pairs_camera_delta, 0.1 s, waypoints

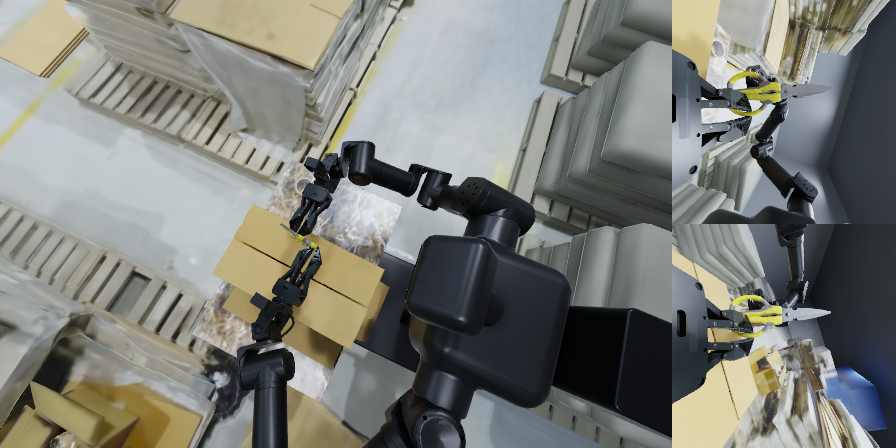R -122 33 798, -46 86 -20, -85 -37 38, 10. L -61 74 765, 49 -83 27, 85 38 -37, 10. Camera 1204, 0 -27 -96

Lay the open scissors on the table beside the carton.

R: position x=+0 y=+0 z=+0 rotation rx=-0.6 ry=-0.1 rz=-0.2 grip=-10 | L: position x=+5 y=+2 z=-11 rotation rx=-3.4 ry=+6.0 rz=-1.6 grip=-10
